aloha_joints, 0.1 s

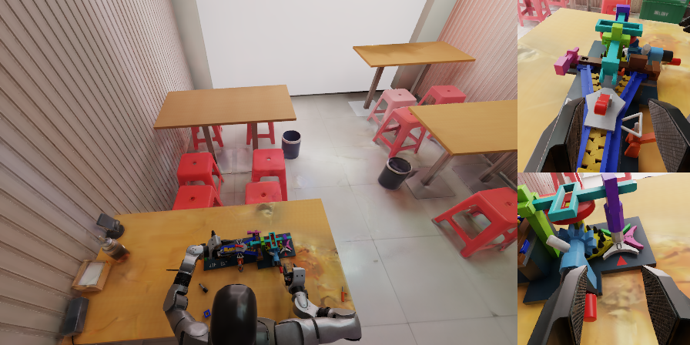R joints -16 -84 72 -34 62 -44 -44, 260 -189 96, 95 9 -29, 3 -98 -18, 38. L joints -50 46 -27 22 -37 14 -64, 349 54 130, 23 -92 -31, -97 -25 3, 46. Camera -74 -67 1085, 67 -2 -74, -6 -100 -3
[-0.880, 0.797, -0.467, 0.379, -0.653, 0.252, -1.110, 0.56, -0.280, -1.462, 1.250, -0.599, 1.089, -0.761, -0.770, 0.46]

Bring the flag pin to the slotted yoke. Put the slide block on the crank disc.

[-0.601, 0.976, -0.282, 0.261, -0.738, 0.060, -1.097, 0.56, -0.084, -1.567, 1.311, -0.468, 1.189, -1.069, -0.568, 0.45]
